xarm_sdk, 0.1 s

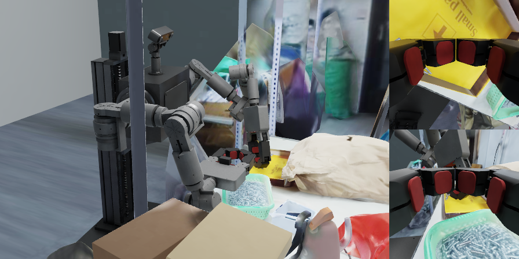R 462 -18 153, 12 99 3, 99 -12 -1, 1. L 509 150 8, 21 -29 -93, 52 -77 36, 1. Base. Head 0 30. Camera 888 -1708 884, -33 88 -34, 94 35 0
right.set_servo_cartesian([461.8, -18.1, 153.0, -18.5, -88.3, -78.6])
right.set_gripper_position(10)
left.set_servo_cartesian([509.0, 150.4, 8.4, 159.0, -0.8, 34.3])
left.set_gripper_position(12)
base.move(0.0, 0.0, 0.0)
head.move(0.0, 30.0)

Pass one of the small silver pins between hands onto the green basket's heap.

right.set_servo_cartesian([461.9, -18.2, 153.2, -18.9, -88.3, -78.2])
right.set_gripper_position(0)
left.set_servo_cartesian([508.6, 150.6, 5.9, 159.0, -0.9, 34.2])
left.set_gripper_position(0)
